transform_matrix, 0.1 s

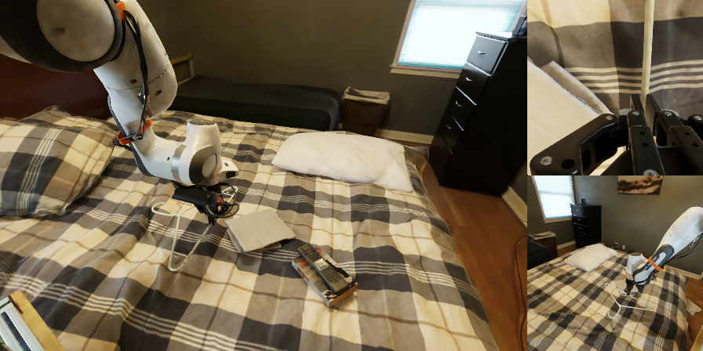R 551 79 100, 0 0 -100, -28 96 0, 10. Camera 117 -403 695, 70 46 -55, 57 -82 3
matrix: -0.960 -0.278 -0.005 0.551 -0.278 0.960 0.002 0.079 0.004 0.003 -1.000 0.100; gripper: 0.010

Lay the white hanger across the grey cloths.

matrix: -0.960 -0.281 -0.003 0.552 -0.281 0.960 0.001 0.079 0.003 0.002 -1.000 0.103; gripper: 0.000
